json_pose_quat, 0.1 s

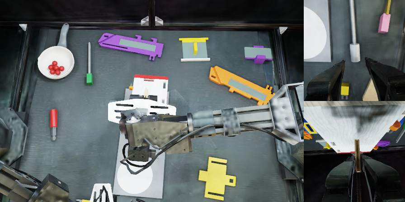R 85 6 182, 57 -4 -82, 6 100 0, 8. L -197 90 46, 2 -22 -98, -100 -3 -1, 34. Camera -173 -23 868, 35 2 -94, 2 -100 -1
{"right": {"position": [0.085, 0.006, 0.182], "rotation": [0.301, 0.029, 0.953, -0.010], "gripper": 0.008}, "left": {"position": [-0.197, 0.090, 0.046], "rotation": [0.072, 0.712, -0.694, 0.085], "gripper": 0.034}}

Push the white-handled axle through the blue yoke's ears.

{"right": {"gripper": 0.000}, "left": {"position": [-0.196, 0.090, 0.045], "rotation": [0.073, 0.711, -0.694, 0.085]}}
